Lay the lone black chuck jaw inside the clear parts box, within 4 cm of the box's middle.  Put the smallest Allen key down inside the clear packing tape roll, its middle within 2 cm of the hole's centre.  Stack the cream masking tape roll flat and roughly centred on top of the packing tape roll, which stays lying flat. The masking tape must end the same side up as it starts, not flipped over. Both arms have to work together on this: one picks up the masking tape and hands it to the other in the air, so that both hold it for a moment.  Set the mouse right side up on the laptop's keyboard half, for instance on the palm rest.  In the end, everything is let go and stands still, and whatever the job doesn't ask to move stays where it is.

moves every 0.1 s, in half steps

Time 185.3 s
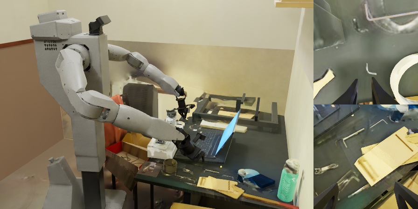C520 R554694579552578534555500417074e427610542 L558724786521597488450501413018e456616819

L504512496
L505516491
L504518485
L504518485
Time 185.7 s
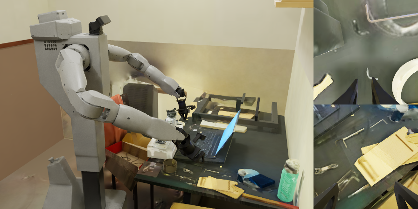C520 R554694579552578534555500417074e427610542 L559726785522597489450501413018e458618817

L505518489
L503516492
L501512494
L501512494
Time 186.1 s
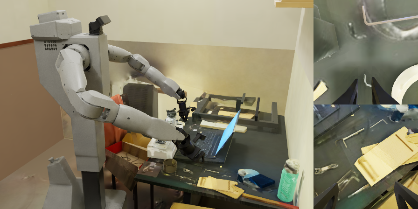C520 R554694579552578534555500417074e427610542 L560729784521597488450501413018e459619815

L504512496
L502512496
L501510494
L501508494
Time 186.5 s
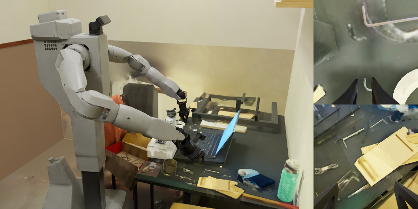C520 R554694579552578534555500417074e427610542 L560730784521597488451500413018e459620814

L502506496500502500495
L499506494502502500495
L499506492500502500492
L499506492500502500493
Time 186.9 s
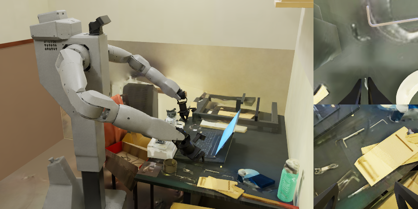C520 R554694579552578534555500417074e427610542 L561730785522597489451501413006e460620814

L497506490500502500495
L495506489
L495506489
L495506489
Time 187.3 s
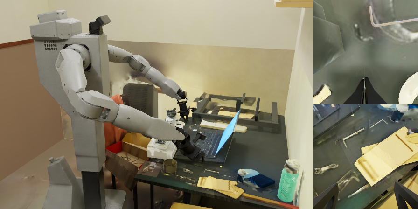C520 R554694579552578534555500417074e427610542 L561730785522597490450502413002e460620814

L495506490
L495506490
L495506490
L495506490
L495506490
L495506490
L495506490
L497506490
L495506490
L495506490
L497506490
L495506490
L495506490
L495506490
L493498493
L489490495
L484472500
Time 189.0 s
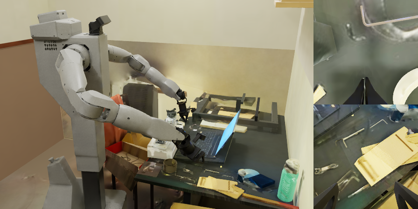C520 R554694579552578534555500417074e427610542 L560730784522597489449502414002e459620814

L483454512
L490448517
L501444510
L515452474498500496500
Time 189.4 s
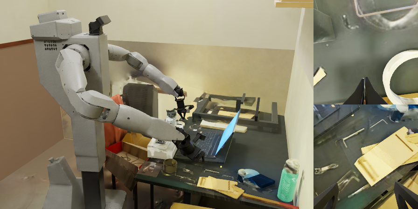C520 R554694579552578534555500417074e427610542 L556723783521597489449501414002e456616819

L520462445496504496500
L522472439496504496500
L523474433496506496500
L525474437498504496500
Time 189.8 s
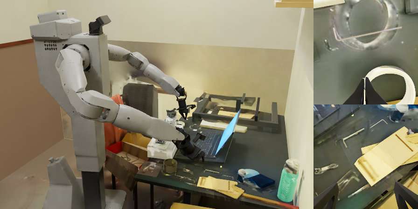C520 R554694579552578534555500417074e427610542 L558719770522596485446499416002e459616817

L527474437498504496500
L527474431496506496500
L527474431496504496500
L527474433498504496500
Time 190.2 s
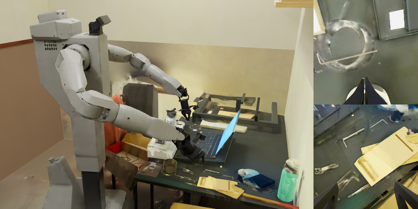C520 R554694579552578534555500417074e427610542 L562716757523596482443498418002e463617812

L527474431498504496500
L527472431496504496500
L527472431496506496500
L527474433498506496500e533492468
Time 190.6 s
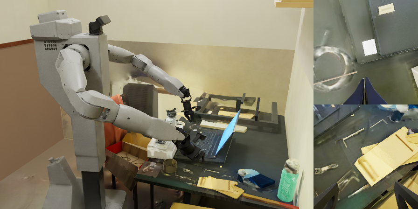C520 R554694579552578534555500417074e427610542 L565713744523595478440497420002e467619808

L527472431498504496500e535490466
L531470432496504496500
L529470432496504496500
L525474433498504496500
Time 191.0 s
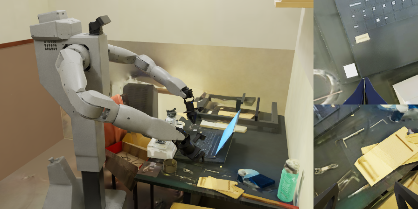C520 R554694579552578534555500417074e427610542 L569710730524594475437496423002e473618801

L521478433498504496500
L515480432
L509480431498502498500
L507482433
